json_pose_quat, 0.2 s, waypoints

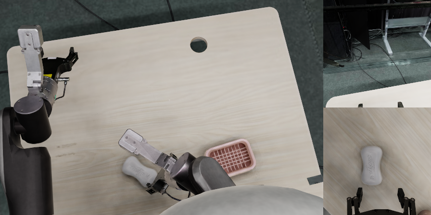R 242 33 68, 16 25 -95, 74 -67 -5, 69. L 566 244 144, 80 -10 -58, -12 -99 1, 69. Camera 147 42 1092, 25 -4 -97, -15 -99 0
{"right": {"position": [0.242, 0.033, 0.068], "rotation": [0.084, -0.906, -0.394, -0.127], "gripper": 0.069}, "left": {"position": [0.566, 0.244, 0.144], "rotation": [0.033, 0.889, -0.052, 0.455], "gripper": 0.069}}

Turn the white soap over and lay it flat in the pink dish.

{"right": {"position": [0.234, 0.050, 0.068], "rotation": [0.103, -0.904, -0.396, -0.128]}}
